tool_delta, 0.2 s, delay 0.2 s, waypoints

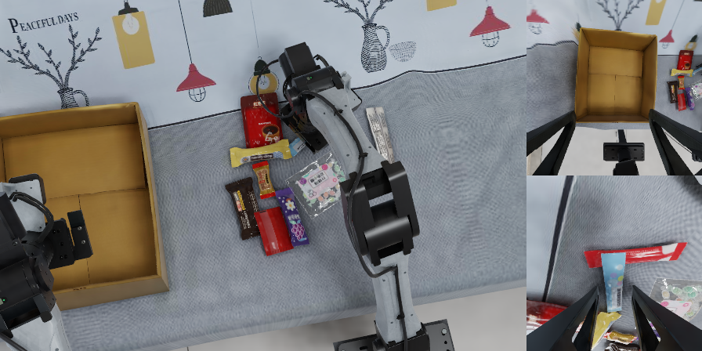R 86 1403 416, 1 100 -1, 65 -1 -76, 46. L -324 1119 185, -11 89 45, 98 1 22, 98. Camera 1419, 0 97 23, 100 0 0

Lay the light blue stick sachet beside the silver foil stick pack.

R499500514501500499493 L500500500
